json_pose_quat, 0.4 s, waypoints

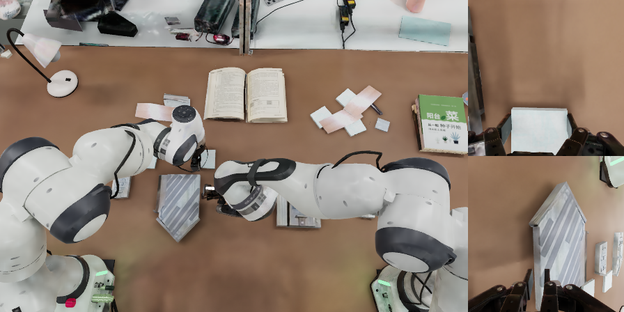R 277 124 69, -2 67 -74, -2 74 67, 19. L 444 171 8, 0 0 -100, 100 -2 0, 73. Camera 1 4 1129, 38 2 -93, 3 -100 -1
{"right": {"position": [0.277, 0.124, 0.069], "rotation": [0.005, 0.013, -0.933, -0.359], "gripper": 0.019}, "left": {"position": [0.444, 0.171, 0.008], "rotation": [0.003, -0.713, -0.701, 0.001], "gripper": 0.073}}

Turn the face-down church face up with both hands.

{"right": {"rotation": [0.005, 0.013, -0.934, -0.358]}, "left": {"position": [0.446, 0.171, 0.025], "rotation": [0.002, -0.713, -0.701, 0.002], "gripper": 0.087}}
